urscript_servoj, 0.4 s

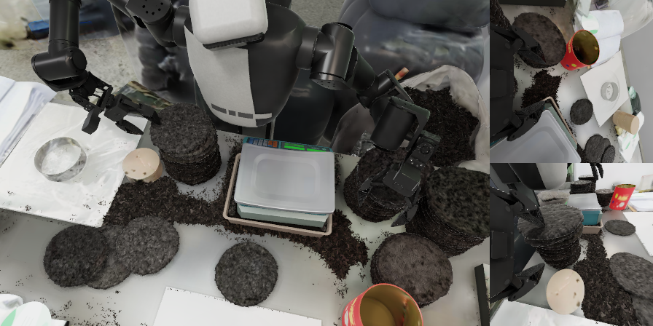R joints -72 -116 94 -131 -99 63 25, 110 -300 214, -11 64 -76, 13 -75 -65, 92. L joints 31 28 46 -146 -30 74 -94, 261 446 246, 49 -22 -84, -39 -92 1, 92. Camera 718 193 1137, -51 -14 -85, -26 97 0
servoj([-1.2604, -2.0176, 1.6397, -2.2948, -1.7229, 1.1031, 0.4370]) # right
rq_move(0) # right
servoj([0.5400, 0.4823, 0.8024, -2.5488, -0.5297, 1.2920, -1.6458]) # left
rq_move(0) # left

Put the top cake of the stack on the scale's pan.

servoj([-1.2550, -2.0038, 1.6619, -2.2862, -1.7116, 1.0815, 0.4342]) # right
